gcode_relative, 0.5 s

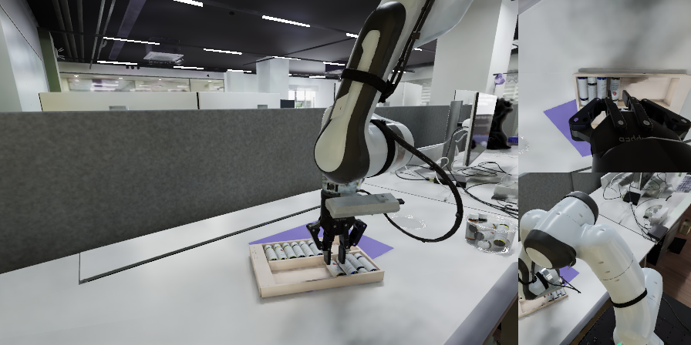R 489 60 48, 1 1 -100, 43 90 1, 31. Camera 146 504 383, 80 -55 -23, -57 -82 -3

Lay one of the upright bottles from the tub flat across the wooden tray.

G91 G1 X-34.4 Y-109.4 Z39.6 A-0.8 B-9.1 C9.0 S31.8
